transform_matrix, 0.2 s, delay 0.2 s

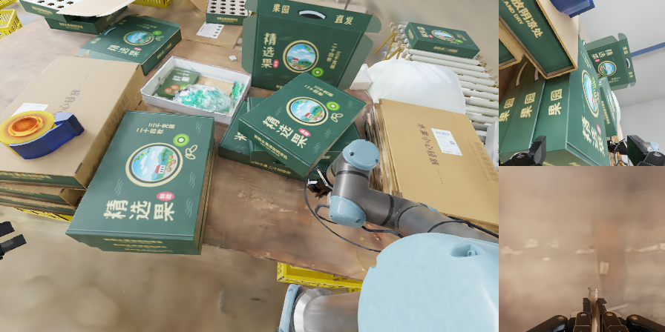R 413 -358 75, 20 -6 -98, 34 94 1, 9. L 315 418 251, 55 -79 -27, -8 -37 92, 87. Camera 77 3 767, 56 -16 -81, -16 -98 8
right matrix: -0.918 0.344 0.196 0.413 0.338 0.939 -0.064 -0.358 -0.206 0.007 -0.978 0.075; gripper: 0.009
left matrix: 0.830 -0.079 0.552 0.315 0.488 -0.375 -0.788 0.418 0.269 0.924 -0.273 0.251; gripper: 0.087

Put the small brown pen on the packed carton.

right matrix: -0.917 0.346 0.198 0.395 0.339 0.938 -0.068 -0.335 -0.209 0.005 -0.978 0.092; gripper: 0.000
left matrix: 0.830 -0.078 0.552 0.315 0.489 -0.376 -0.787 0.418 0.269 0.923 -0.273 0.251; gripper: 0.088
